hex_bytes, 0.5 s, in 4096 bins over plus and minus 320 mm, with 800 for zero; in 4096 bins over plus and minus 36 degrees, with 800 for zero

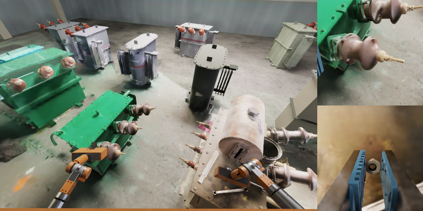R 410 922 311, 10 97 22, 92 -1 -38, 12. L -385 806 464, 0 69 73, 100 0 1, 88. Base. Camera 969, 0 68 73, 100 0 0

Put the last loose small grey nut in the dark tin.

8138837D28697D66DCFFF800800800800800800000800800800
